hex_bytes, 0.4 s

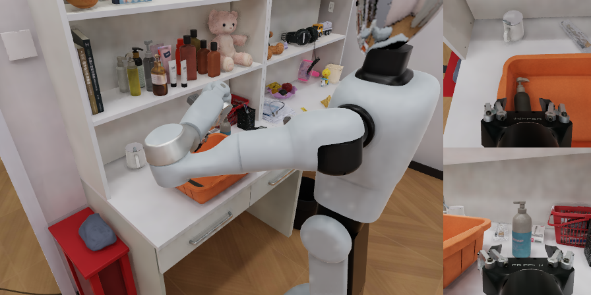R 116 750 1350, -89 18 41, 41 0 91, 84. L -125 642 994, -36 88 30, 69 3 72, 66. Camera 835, 0 53 85, 100 0 0

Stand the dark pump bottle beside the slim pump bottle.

8008008008008008002BE6798A08BD8CF68B7A759F
